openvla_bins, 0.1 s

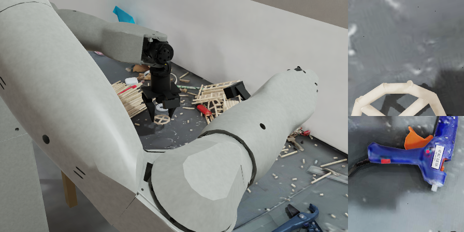R 148 58 998, -40 51 76, 71 -35 61, 46. L -38 0 1328, 0 87 50, -94 18 -30, 54. Camera 703, 0 -87 -49

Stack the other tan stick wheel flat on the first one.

128 128 128 128 128 128 131 123 129 119 128 128 128 131
